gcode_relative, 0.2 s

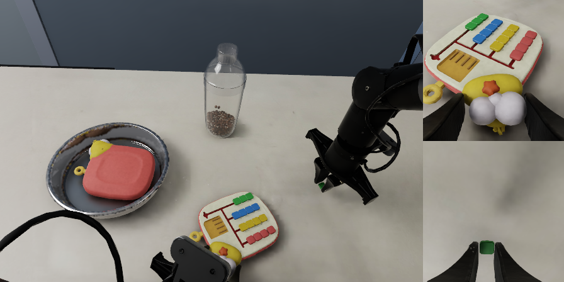R 335 -233 41, 5 5 -100, -89 -45 -6, 13. L 175 -24 25, 74 -44 -51, -51 -86 1, 55. Camera 0 7 509, 68 -2 -73, 3 -100 4

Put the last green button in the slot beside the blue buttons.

T1 G91 G1 X-0.2 Y17.5 Z2.1 A0.7 B-0.5 C-0.3 S0.0
T2 G91 G1 X0.0 Y0.0 Z0.0 A0.0 B0.0 C0.0 S14.3
